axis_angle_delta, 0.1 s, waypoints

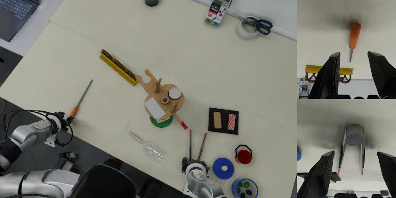R 245 -175 20, 45 12 -88, -24 97 1, 57. L 177 324 50, 57 5 -82, -8 100 0, 34. Camera 106 -58 940, 29 14 -95, 45 -89 0

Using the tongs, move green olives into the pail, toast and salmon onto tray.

right position: 2.2 0.1 -0.2; rotation: -0.03 -0.10 -0.99 2.0; gripper: 5.8
left position: 0.0 0.0 0.0; rotation: -0.16 0.74 0.65 0.2; gripper: 3.4
